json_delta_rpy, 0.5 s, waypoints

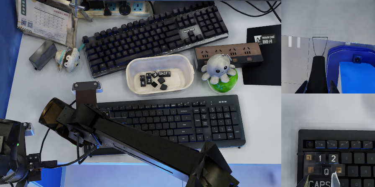R 321 147 65, 49 1 -87, 5 -100 2, 25. L 185 296 84, 18 2 -98, 7 -100 0, 24. Camera 4 4 878, 43 3 -90, 0 -100 -3

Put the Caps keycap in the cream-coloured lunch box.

{"right": {"position": {"x": 130.2, "y": -111.6, "z": 15.5}, "rotation": {"roll": -0.1, "pitch": 5.4, "yaw": 0.3}, "grip": 0.24}, "left": {"grip": 0.00}}
